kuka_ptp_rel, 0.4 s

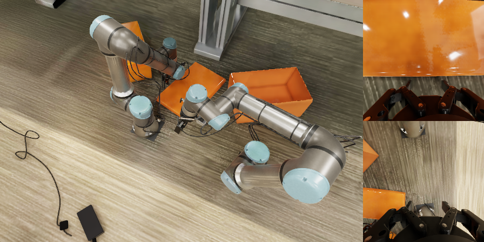R joints 161 -118 128 -112 -88 -10, -22 58 228, 4 21 -98, -99 16 0, 88. L joints 72 -88 140 -142 -90 -93, 382 326 11, 0 1 -100, -96 26 0, 87. Camera -605 -205 1298, 48 22 -85, 42 -91 0

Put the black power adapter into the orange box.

R: PTP_REL {A1 15.92, A2 12.10, A3 -6.58, A4 -12.00, A5 -4.92, A6 11.92}
